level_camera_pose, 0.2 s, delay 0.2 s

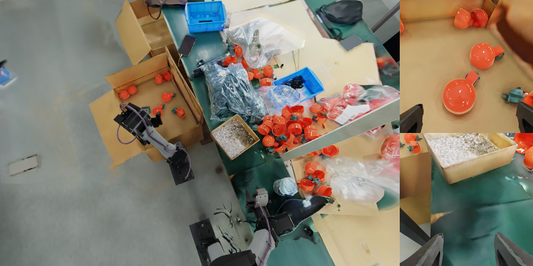R 243 935 -5, -17 49 85, 98 2 19, 44. L -280 1056 425, 7 51 86, 98 -20 4, 82. Camera 1336, 0 96 28, 100 0 0
R561734249483549585598502519044 L430764356507551586598480504082

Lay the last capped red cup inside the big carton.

done
